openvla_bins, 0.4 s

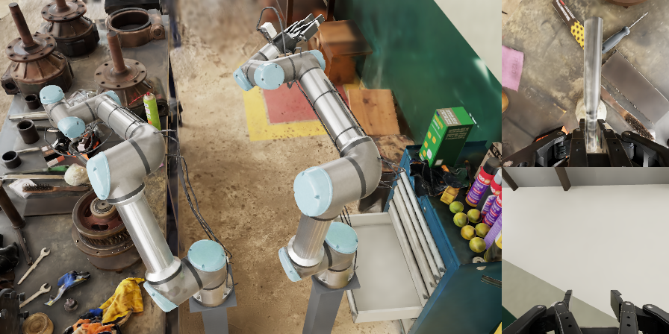R 207 -471 1437, 75 -65 9, 38 31 -87, 56. L -697 -65 1782, -8 58 81, -68 56 -47, 20. Camera 2138, 0 -68 -73

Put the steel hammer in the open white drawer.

128 128 128 128 128 128 164 139 96 133 128 128 128 0
